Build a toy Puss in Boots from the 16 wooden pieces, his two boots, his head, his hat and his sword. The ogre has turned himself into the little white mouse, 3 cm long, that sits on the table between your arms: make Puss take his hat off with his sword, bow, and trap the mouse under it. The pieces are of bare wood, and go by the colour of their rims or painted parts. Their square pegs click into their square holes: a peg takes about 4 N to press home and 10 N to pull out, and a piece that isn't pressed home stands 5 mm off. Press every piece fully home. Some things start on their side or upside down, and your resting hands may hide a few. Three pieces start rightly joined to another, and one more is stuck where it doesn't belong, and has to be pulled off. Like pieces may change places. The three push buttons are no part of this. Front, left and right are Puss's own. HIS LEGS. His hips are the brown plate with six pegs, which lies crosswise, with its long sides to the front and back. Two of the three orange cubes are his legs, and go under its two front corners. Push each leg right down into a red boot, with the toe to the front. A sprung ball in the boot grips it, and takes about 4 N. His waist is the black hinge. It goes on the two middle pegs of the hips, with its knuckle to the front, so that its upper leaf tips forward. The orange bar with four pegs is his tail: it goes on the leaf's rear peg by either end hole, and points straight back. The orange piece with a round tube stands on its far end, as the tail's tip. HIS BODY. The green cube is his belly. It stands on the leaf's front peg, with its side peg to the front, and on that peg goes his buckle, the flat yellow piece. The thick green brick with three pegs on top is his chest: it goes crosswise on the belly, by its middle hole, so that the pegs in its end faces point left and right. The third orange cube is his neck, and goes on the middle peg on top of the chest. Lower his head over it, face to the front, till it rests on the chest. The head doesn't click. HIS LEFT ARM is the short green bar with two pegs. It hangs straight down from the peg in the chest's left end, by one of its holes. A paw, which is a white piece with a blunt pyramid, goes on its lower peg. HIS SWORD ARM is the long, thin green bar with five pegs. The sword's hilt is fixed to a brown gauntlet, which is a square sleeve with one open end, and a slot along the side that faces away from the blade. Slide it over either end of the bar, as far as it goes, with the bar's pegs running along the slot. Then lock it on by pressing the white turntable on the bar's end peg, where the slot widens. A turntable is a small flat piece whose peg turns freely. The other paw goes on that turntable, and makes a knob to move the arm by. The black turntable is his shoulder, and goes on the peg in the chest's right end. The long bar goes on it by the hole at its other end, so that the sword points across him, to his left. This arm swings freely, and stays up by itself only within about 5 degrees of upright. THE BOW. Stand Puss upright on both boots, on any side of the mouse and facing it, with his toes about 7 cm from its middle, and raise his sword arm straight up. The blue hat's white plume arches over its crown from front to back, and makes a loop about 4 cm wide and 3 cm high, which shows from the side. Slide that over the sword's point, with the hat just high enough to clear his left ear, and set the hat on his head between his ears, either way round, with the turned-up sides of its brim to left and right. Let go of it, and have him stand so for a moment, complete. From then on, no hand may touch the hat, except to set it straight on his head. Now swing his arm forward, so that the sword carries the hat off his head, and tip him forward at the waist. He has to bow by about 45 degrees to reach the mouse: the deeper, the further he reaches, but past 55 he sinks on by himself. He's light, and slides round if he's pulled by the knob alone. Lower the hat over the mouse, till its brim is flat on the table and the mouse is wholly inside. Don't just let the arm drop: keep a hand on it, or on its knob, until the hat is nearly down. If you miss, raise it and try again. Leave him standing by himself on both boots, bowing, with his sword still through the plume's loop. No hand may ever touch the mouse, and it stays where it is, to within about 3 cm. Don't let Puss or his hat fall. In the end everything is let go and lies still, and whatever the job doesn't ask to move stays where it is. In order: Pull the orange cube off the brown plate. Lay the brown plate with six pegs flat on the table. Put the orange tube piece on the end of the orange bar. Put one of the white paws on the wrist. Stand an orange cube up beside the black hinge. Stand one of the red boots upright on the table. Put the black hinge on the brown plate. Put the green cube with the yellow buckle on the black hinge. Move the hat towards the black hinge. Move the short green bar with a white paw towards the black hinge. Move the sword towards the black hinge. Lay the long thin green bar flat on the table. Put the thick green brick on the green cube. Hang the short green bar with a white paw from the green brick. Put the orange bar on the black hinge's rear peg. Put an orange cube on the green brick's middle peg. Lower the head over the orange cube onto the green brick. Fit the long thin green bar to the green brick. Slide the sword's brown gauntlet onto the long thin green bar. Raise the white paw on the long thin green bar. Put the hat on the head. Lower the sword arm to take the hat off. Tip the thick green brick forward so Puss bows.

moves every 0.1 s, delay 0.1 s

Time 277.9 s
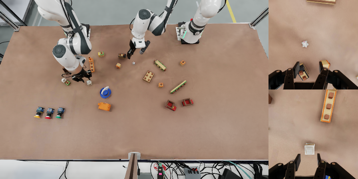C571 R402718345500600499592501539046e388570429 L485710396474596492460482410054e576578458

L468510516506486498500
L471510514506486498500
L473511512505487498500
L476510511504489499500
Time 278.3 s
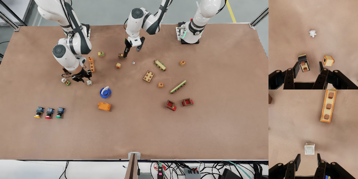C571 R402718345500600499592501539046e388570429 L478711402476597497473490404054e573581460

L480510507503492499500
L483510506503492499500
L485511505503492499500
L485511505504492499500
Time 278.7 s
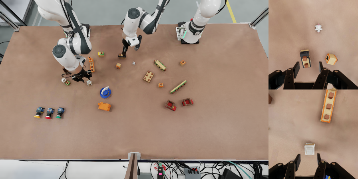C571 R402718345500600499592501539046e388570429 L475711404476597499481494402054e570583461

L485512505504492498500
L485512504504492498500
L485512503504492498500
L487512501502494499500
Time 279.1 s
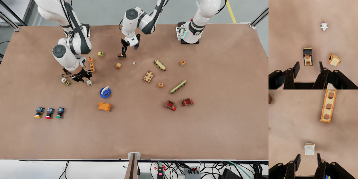C571 R402718345500600499592501539046e388570429 L473712407477597502488499401054e569585462

L489511499501496499500
L491510498
L492509498
L492508498
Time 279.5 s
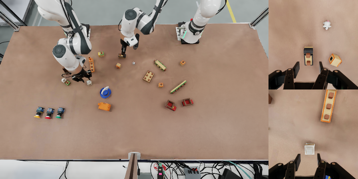C571 R402718345500600499592501539046e388570429 L472713407477597502490500400054e568586462

L492508498
L493507498
L495506498
L497504499
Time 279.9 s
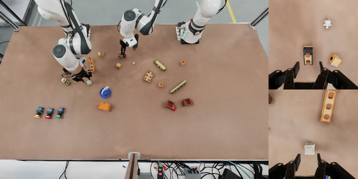C571 R402718345500600499592501539046e388570429 L470715406478597502491500400054e566588462

hold
hold
L501497501
L502497501
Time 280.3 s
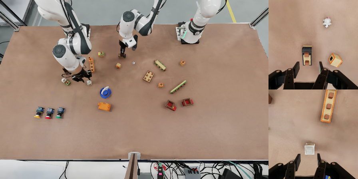C571 R402718345500600499592501539046e388570429 L469716406478598502492500400054e565589462

L502497501
L502497501
L502497501
L502497501
L502497501
L499511506
L496525510501500502500
L495531511
L494535505
L494537498
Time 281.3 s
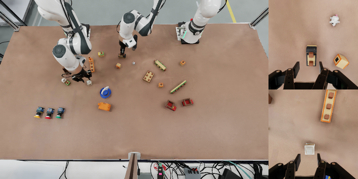C571 R402718345500600499592501539046e388570429 L468721411477597505493504400054e564590462

L493532494497502500500
L492527492497502500500
L491520492497502501500
L492516492497502501500
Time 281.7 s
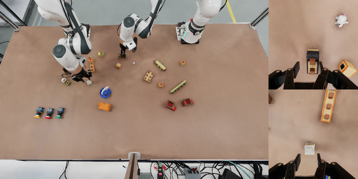C571 R402718345500600499592501539046e388570429 L468727411477597505494504400054e561594461

L493513493497502501500
L494511494497502501500
L495510494497502501500
L495510494497503501500
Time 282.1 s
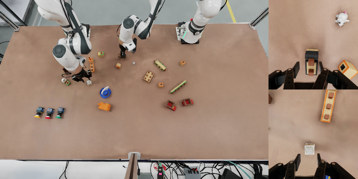C571 R402718345500600499592501539046e388570429 L467728411477597505494504400054e560595461

L496510494497503501460
L496510494496502501460
L497509495497502500460
L497507497498501500465
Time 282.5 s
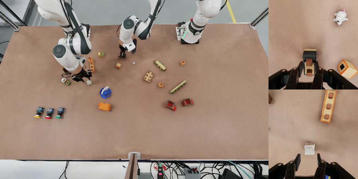C571 R402718345500600499592501539046e388570429 L467729410476597504492502400032e559596461

L498506498498501500469
L500506498499500500469
L500506499499500499469
L501506499
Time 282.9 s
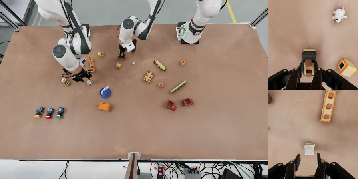C571 R402718345500600499592501539046e388570429 L466729409476597504491502400032e559596461

L501506499
L501506499
L501506499
L501500499
L501494499
L501470499
L502446499
L504448500
L507456505
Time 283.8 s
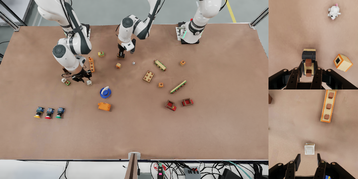C571 R402718345500600499592501539046e388570429 L463723407475597501491499400031e560595462

L512471509503499498490
L515482508502499497490
L517488507502498497490
L517488507502498496490
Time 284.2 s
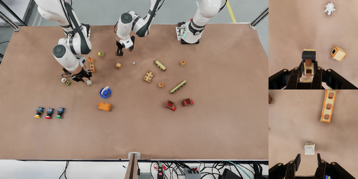C571 R402718345500600499592501539046e388570429 L463719408474597502491499400031e562592462

L515487507502499497490
L511487506
L506489504
L503494502
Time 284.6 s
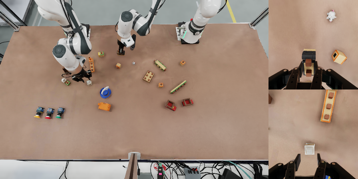C571 R402718345500600499592501539046e388570429 L466716409477597503492501400031e564590462

hold
L498502499
L497503498
L496503498
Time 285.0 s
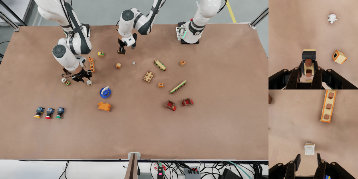C571 R402718345500600499592501539046e388570429 L467715410477597504492502400031e566588462

L497503498
L496503498
L496503498
L496503498
L496503498
L496503498
L496502498
L497501499
L498500499
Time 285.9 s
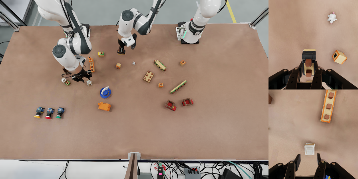C571 R402718345500600499592501539046e388570429 L467715409477597503491501400031e565589462

hold
hold
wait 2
L513486488500503501490
L527473476500507501490
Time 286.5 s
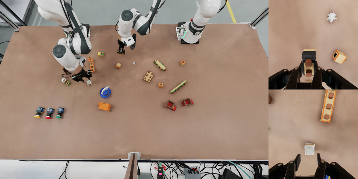C571 R402718345500600499592501539046e388570429 L466715409477597503491501400031e565588462

L538471469500510501490
L546471469502511501490
L551475475504511501490
L541482488505509501490
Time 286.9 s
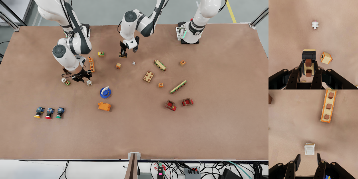C571 R402718345500600499592501539046e388570429 L474709396477597501485497401031e569585458

L540486491505508501490
L540488490504509501490
L544489485503510500490
L537490490503508501490
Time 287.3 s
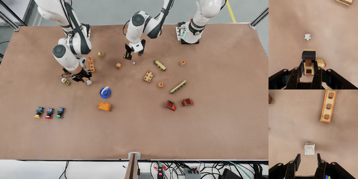C571 R402718345500600499592501539046e388570429 L484707389477597503479498402031e573581453

L537489488504508501490
L539489487504509502490
L543489484503510502490
L535490490503508502490
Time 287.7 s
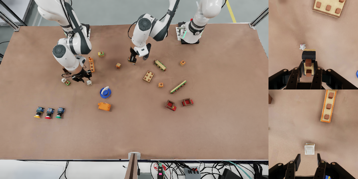C571 R402718345500600499592501539046e388570429 L493706381477597505474499403031e577578450

L536490490504508502490
L537491489504509502490
L541492484503510502490
L534493490503508502490
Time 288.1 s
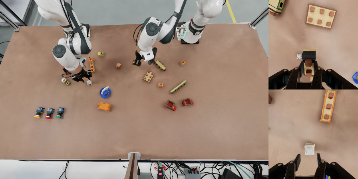C571 R402718345500600499592501539046e388570429 L502706374478597506469499405031e580576446

L534493489503509502490
L535494489504509503490
L536494487503510503490
L532494490503508503490
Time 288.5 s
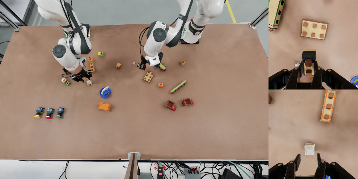C571 R402718345500600499592501539046e388570429 L511706366478597508464499407031e582576442

L528496493503508503490
L523498498503508503490
L520499500503508503490
L517500501503508503490
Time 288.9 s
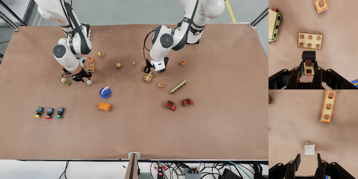C571 R402718345500600499592501539046e388570429 L518707361478597509460500409032e583576439

L514500502503507503490
L512500503503506503490
L510501503503505503490
L508501503502505503490
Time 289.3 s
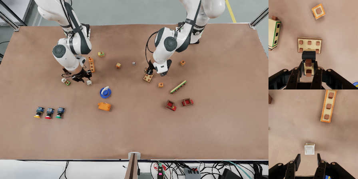C571 R402718345500600499592501539046e388570429 L522707358479597511456500410032e583576437

L507502503502505503490
L507502503502505503490
L505502505502504503490
L503502506502504503490
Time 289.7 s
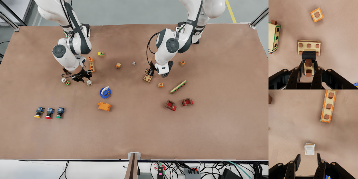C571 R402718345500600499592501539046e388570429 L524708357479597511454500411032e584576436

L501502508502503503490
L500501508503503503490
L500501508502503503490
L501501508502503503490
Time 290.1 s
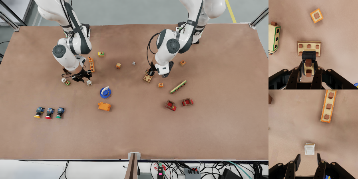C571 R402718345500600499592501539046e388570429 L524708357479597512453500412032e584576436

L500500506502502503490
L499499506502501503490
L499498504
L499497503
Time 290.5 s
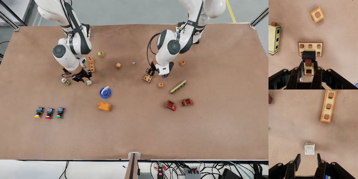C571 R402718345500600499592501539046e388570429 L525709358477596513452501413032e584576436

L499497502
L499496502
L499497502
L500497502
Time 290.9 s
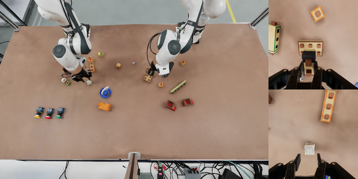C571 R402718345500600499592501539046e388570429 L524709359477596514452501413032e584576436

L500498501
hold
hold
hold
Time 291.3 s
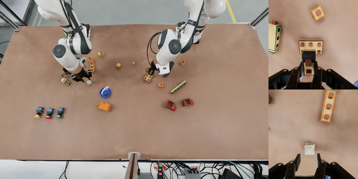C571 R402718345500600499592501539046e388570429 L524708359476596514452501412032e585575436

hold
L501511500
L501519500500500501490
L501524500500500502490
L502526497
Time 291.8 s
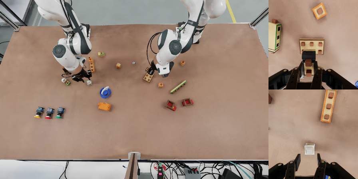C571 R402718345500600499592501539046e388570429 L524710361473595516451501413032e585576435

L502524493
L501523492
L499521491
L499521491
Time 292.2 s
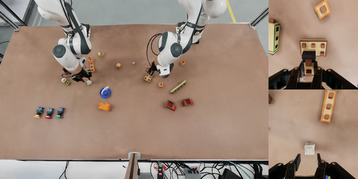C571 R402718345500600499592501539046e388570429 L524714362472595517451501413032e584577434

L499520490
L499519490
L499518489
L499517489
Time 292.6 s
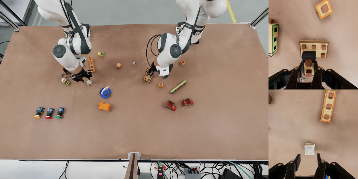C571 R402718345500600499592501539046e388570429 L525716362472595517452501413032e582578433

L499515489
L498514489
L498512489
L498511488
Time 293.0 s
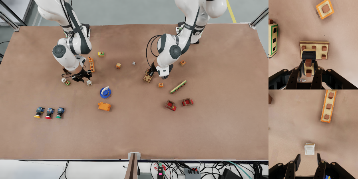C571 R402718345500600499592501539046e388570429 L525718362472595517452501413032e581578433

L498511488
L498511488
L498510490
L498508493
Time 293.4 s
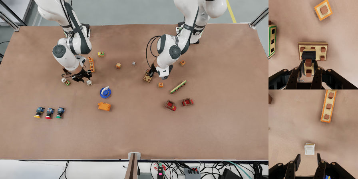C571 R402718345500600499592501539046e388570429 L525719360473595515452500412032e580579433

L498504496
L499501498
L499498500
L500496501
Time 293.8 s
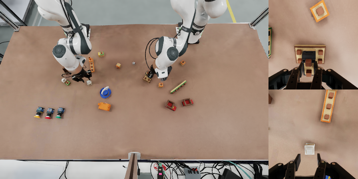C571 R402718345500600499592501539046e388570429 L524721359475596514451500413032e578581432

L501496502
L501497502
L501497502
L501497502
L501497502
L501497502
L501497502
L501499502501500501490
L501501502
L501503502
L501503503
L501503504
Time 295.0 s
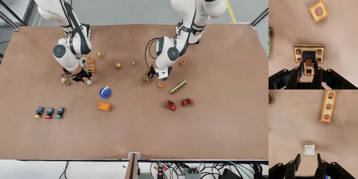C571 R402718345500600499592501539046e388570429 L524721358474595514452499412032e578581432

L501504504
L501504504
L501504504
L501503504
L501502502
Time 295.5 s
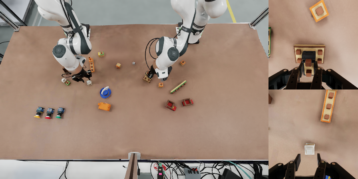C571 R402718345500600499592501539046e388570429 L524721359474595514452500412031e578581432

hold
hold
hold
L499500500
L499501501
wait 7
L500502499
L500503499
L500503499
L500504499
L500505499
L500506499
L501507499
